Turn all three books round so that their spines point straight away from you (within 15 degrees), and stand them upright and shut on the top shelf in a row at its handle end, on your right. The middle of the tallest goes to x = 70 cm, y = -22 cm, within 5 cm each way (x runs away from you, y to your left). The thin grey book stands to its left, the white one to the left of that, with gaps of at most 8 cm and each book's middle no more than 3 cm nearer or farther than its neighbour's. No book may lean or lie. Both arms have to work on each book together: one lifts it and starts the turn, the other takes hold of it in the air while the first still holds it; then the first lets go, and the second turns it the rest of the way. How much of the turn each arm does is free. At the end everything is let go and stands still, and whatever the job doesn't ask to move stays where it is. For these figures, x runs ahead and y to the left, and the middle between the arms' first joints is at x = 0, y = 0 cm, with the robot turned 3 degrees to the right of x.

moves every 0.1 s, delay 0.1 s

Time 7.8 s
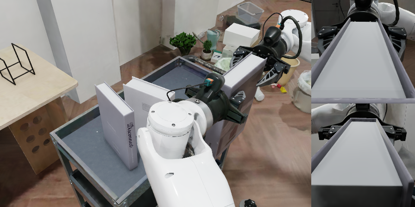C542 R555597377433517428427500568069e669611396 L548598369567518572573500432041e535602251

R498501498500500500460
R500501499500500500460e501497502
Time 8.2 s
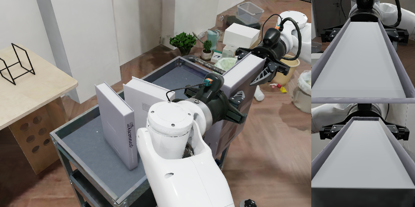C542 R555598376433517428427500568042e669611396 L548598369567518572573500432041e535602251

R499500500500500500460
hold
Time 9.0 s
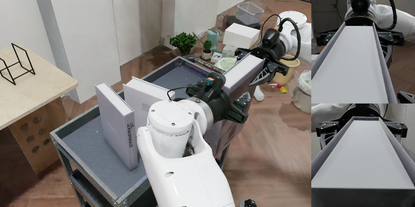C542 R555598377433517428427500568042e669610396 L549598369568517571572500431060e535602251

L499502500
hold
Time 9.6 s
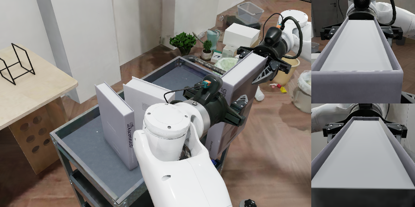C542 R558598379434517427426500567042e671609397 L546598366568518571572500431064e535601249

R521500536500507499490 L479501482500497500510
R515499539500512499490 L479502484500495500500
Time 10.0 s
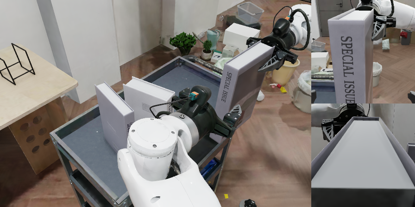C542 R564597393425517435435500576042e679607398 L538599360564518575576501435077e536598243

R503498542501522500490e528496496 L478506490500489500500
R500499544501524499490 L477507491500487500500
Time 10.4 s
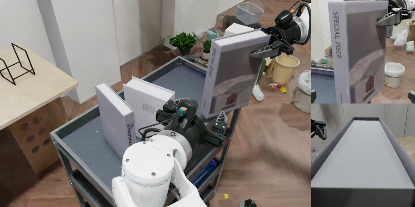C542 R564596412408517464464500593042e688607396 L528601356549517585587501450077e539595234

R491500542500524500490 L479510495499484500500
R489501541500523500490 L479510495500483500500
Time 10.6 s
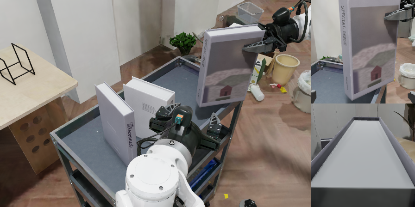C542 R562596422403517482481500598042e690608395 L522603355538517591592500461077e541591229

R487504538500523500490 L479511496500482500500
R486504537500523501490 L479512497499482500500
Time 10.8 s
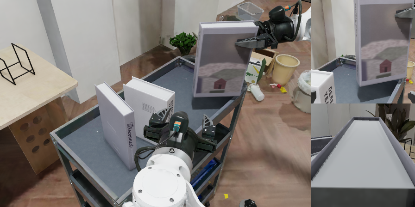C542 R560596431402518499499500600042e689610394 L517605355525517595597501474077e542587225

R486508534500523501490 L480512499499482500500
R486511532500523501490 L481512499500482500500
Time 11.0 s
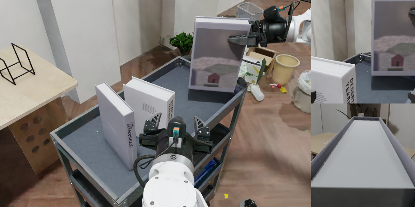C542 R557598440403518517517500598042e685614392 L512607354511517598599501488077e543583223

R487514528500523501490 L482512500500482500500
R487517524499523500490e466525483 L483514500499482499500
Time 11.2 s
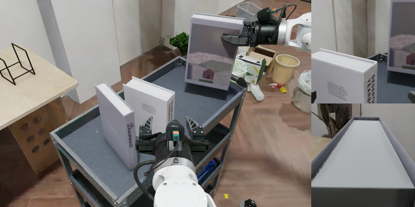C542 R555600448408517535535499594042e681618390 L507609354497516599600501503077e544580221

R488520519499521500490e465523481 L484512501500482499500
R489518517499519502490 L485511501500483499500
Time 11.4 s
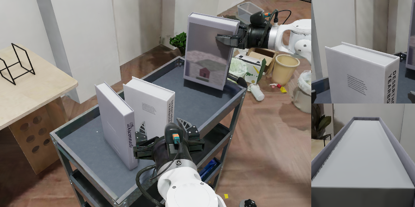C542 R553604453415518550551499586042e674622387 L502612354483517597598501517077e544580221

R492519513499516501490 L487511502500484499500
R493520509499512500490 L487511502500484499500e503528505
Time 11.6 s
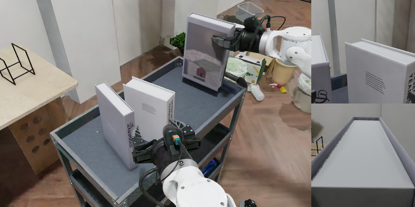C542 R552608457423517562562500578042e668625384 L498614354470517594595501530077e544583222

R495516504500506501490 L489509503500486500500e503531507
R497514501 L488506503501487500500
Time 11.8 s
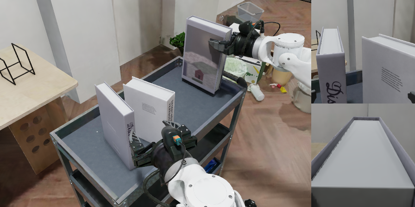C542 R551611459428517567568500573042e665627382 L495617354459517590591501541077e545589223

R500512500 L489504503501489500500
R500510500 L492504503500490499500
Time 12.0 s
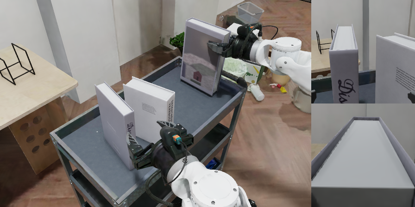C542 R550614459428517567569501573042e664628381 L492618355451517585587501550077e545594225

R500505500 L494503502500492499500
R500504499 L496502503501495500500
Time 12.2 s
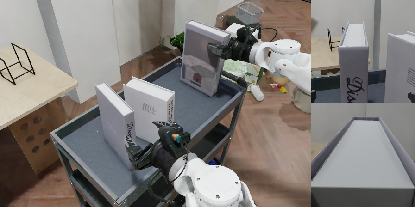C542 R550615459428517567569501573042e665628381 L490619355445517582583501556077e545598227

R500503499 L498501502
R500503499
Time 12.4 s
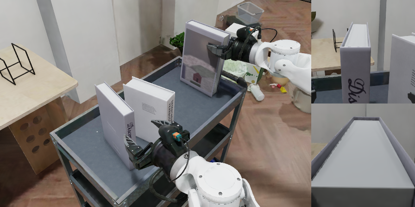C542 R550615459428516568569501573042e665628381 L489619355442517580581500558077e545600228

R500503499
R500503500
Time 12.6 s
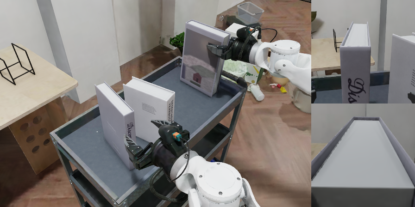C542 R550615459428516568569501573042e665628381 L489619356442517580581500558077e545601228

R500503500
R501502500
R501502500
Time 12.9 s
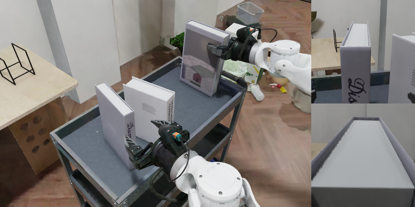C542 R550615459428516567568501573042e665628381 L489619356442517580581500559077e545601228

R501502500
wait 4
R500501500500500499518 L494502505
R500501500500500499518 L487503510
R500501500500500500515 L481504519
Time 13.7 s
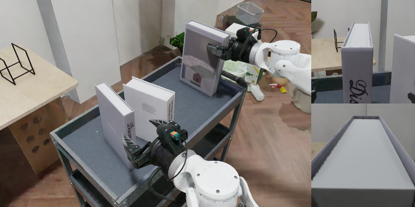C542 R550616459428517567568500573049e665628381 L487620357442517580581501559077e545603230

R500497500 L476505526500499499500
R505498496 L476505528
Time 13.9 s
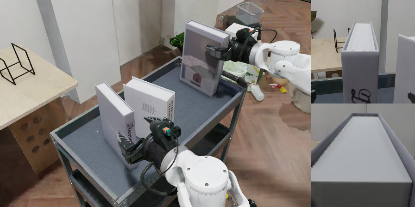C542 R551616459428517567568500573057e665628380 L483621361442517580581501559077e544606235

R510498491 L478505528
R519499482 L483504522
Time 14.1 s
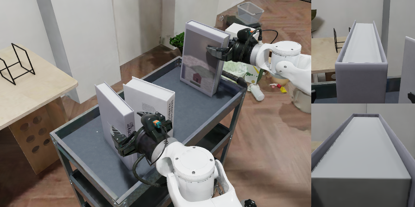C542 R552616458428517567568500573058e666629380 L479622367442517579580500559077e543610242

R526499476 L488504516
R533500470 L493502510500500500477
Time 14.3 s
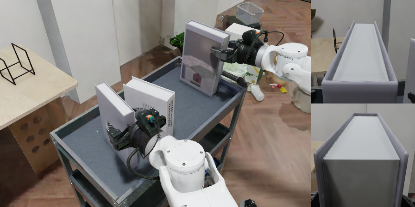C542 R556616454428517567568500573058e671631378 L475622371441517579580500559077e543612247

R537500467 L496502507500500500477
R534500465500497500500 L499501503500500500460
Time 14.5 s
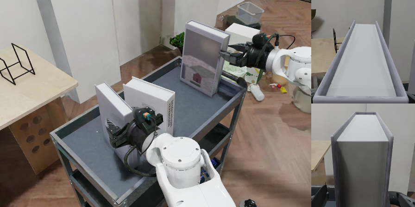C542 R563616448428517568569500573058e678632374 L474623373441517579580500560062e542613249

R529499466500494500500 L500500501500501500460
R524497468500490499520 L501500500500501500460
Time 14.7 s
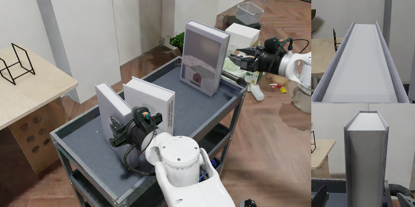C542 R569616440426517565566500575058e686633371 L474623373441517579580500560037e542613250

R521496469500488499520 L500500500500500500471
R517494472501486500511e537487494 L500496500500500500471
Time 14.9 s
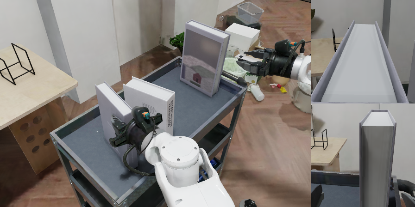C542 R573615434421517559560501580070e694632369 L474623374442517579580500559031e542613250

R514495472501483500500e535484496 L500491500500500500471
R511495474500481499500 L504479493500505500490
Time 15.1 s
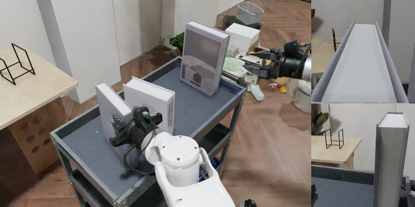C542 R576614427415517549550501587076e701629368 L474623374442518579580500559031e542612249

R508494475500481499500 L508467486501510501490
R505492477501480499500 L512459476501515502490
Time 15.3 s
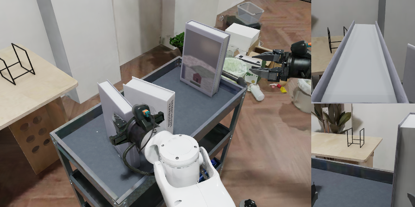C542 R578613421408517536537501593076e707625369 L475619372446519582584500555031e541610246

R503492477501478499500 L520461473500519501490e501469461
R501492481501477500500 L527465467500521501490e505463458
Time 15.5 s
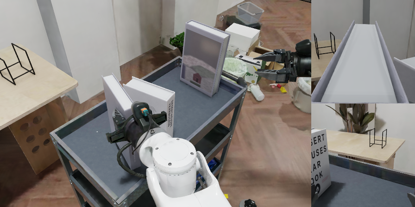C542 R578611415404517521521501598076e711620371 L479611367457518588590500544031e541603239

R499492482501477500500 L534470465501522501490
R497491484501478500500 L541480467500523501490
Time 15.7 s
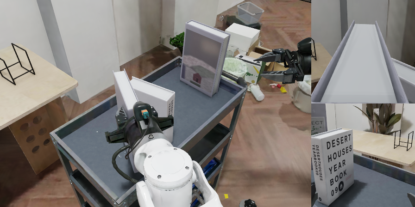C542 R578610410402517503504501600076e712616375 L485605360472518594596499529031e542595230

R495489484501477500500 L547488470500524501490
R494488486502477500500 L552496480500524501490
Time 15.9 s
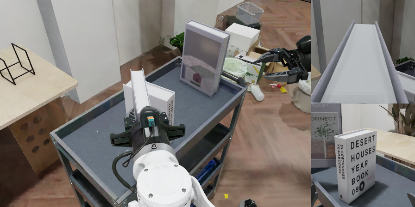C542 R577609406403518486486501599076e710613380 L495601354489517598599499511031e543584223

R493487488502478501500 L555501489499524501490
R492487489501479501500 L559503503499524500490
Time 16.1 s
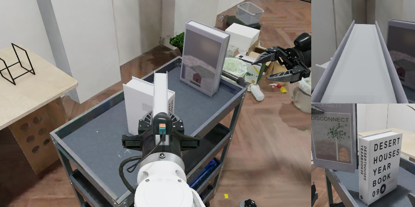C542 R577608402407518469469501595076e706611385 L506600350506517598600500493031e544576221

R490487489501480501500 L558505513500524500490
R490487489501482502500 L557500524502525499490e494568529
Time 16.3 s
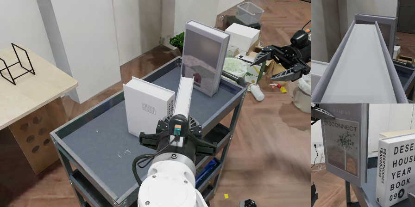C542 R576606399413519455454501589076e699610389 L518603351524520595597500476031e544581222

R490487490500483502500 L552499529502524500490
R491489491500485501500 L548499532503522499490
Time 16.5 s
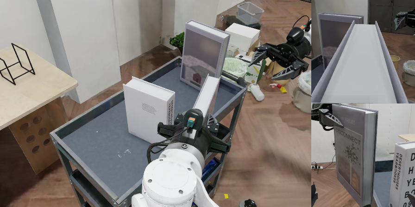C542 R574605396419519444443501582076e692610393 L530604355541520589591499458031e542593228

R490490492500486502500 L544501532502521500490
R492492493500489502500 L535502528501518500490
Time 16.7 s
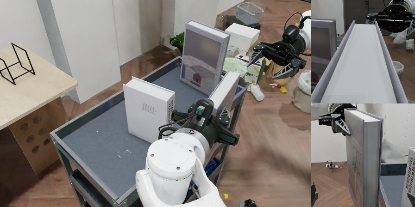C542 R573603395426518435434501575076e686609395 L540605362555518582583500444031e540602238

R493493495500492501500 L527501524501514499490
R496495497501496501500e492492506 L513500513501507500490
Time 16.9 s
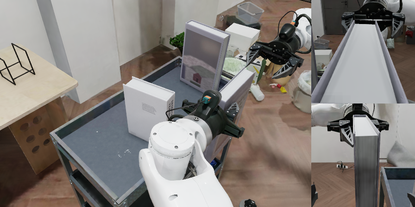C542 R572602393431518430429501570076e681609397 L547606367564518574576500435031e538606247

R497497499e499493504 L504498504
L499498499
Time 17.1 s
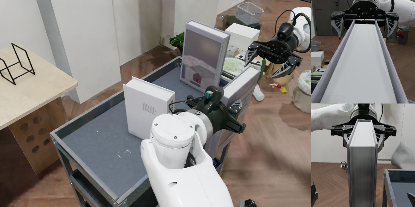C542 R571602393432518429428500569076e679607398 L549606369567518572573500432031e538607251

R500498500
R500498500
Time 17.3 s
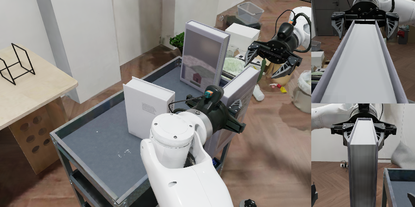C542 R571602393432518429428500569076e680607398 L549606369567518572573500432031e538607251

R500498500
hold
hold
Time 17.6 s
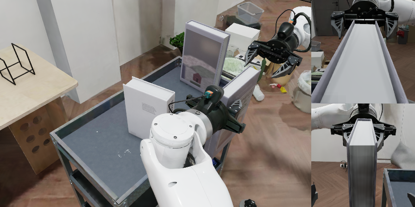C542 R571602393432518429428499569076e680607398 L549606369567518572573500432031e538607251

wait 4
R494501494
R488502488499499500500
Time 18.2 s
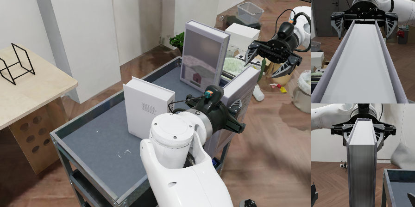C542 R571602393432518429428499569076e680607398 L549606369567518572573501432031e538607251

R479504477
R473506471
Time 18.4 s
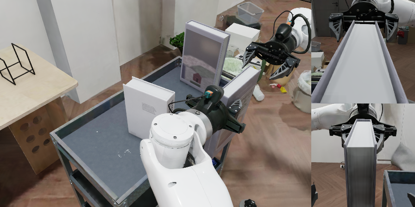C542 R568602390432518429428500569076e678608398 L549606369567518572573501432031e538607251

R473506467e486505498
R475506469e486504498
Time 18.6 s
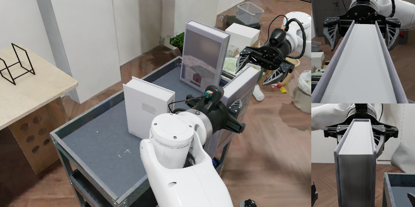C542 R562603385432517429428500569076e675609397 L549606369567518572573501432031e538607251

R481504476
R485502481
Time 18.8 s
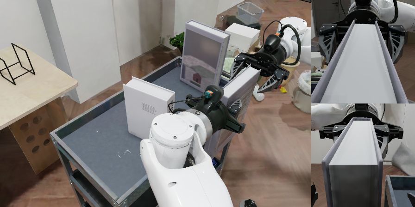C542 R557605379432517428427500569076e673610397 L549606369567518572573501432031e538607251

R490502488500499500477
R494501492500499500477
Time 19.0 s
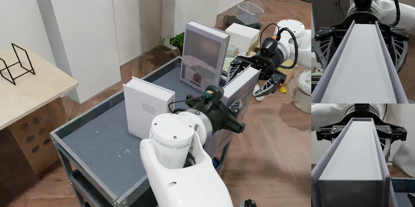C542 R555605376433517428427500568072e671611396 L549606369567518572573501432031e538607251

R497500497500500500460
R499501499500500500460
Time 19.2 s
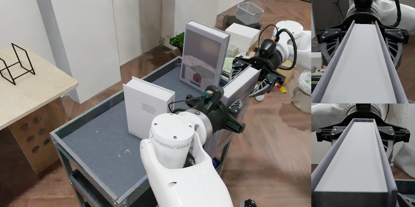C542 R554605375433517428427500568050e670611396 L549606369567518572573501432031e538607251

R499501499500500500460
R499501500500500500470
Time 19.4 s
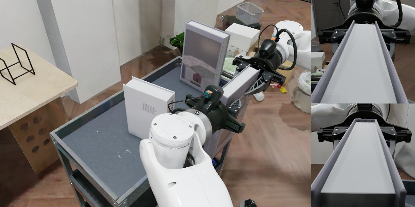C542 R554605375433517428426500568031e670611396 L549606369567518572573501432031e538606251

R499501500500500500470
R499501500500501500470
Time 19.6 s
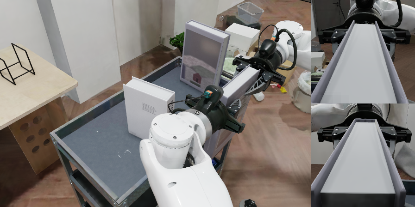C542 R554605375433517428426500568031e670611396 L549606369567518572573501432031e538606251

hold
hold
L501500501500500499521
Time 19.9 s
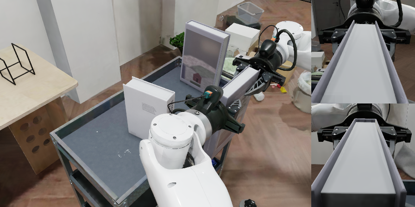C542 R554605374433517428427500568031e670611396 L549606369567518572573501432031e538606251

L501500501500500499521
L501500501500500500517
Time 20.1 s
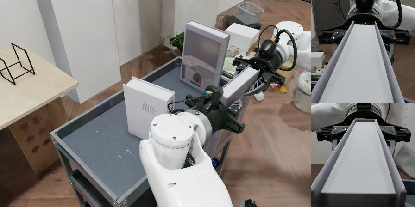C542 R554605375433517428427500568031e670611396 L549605369567517572573500432040e538606251

hold
hold
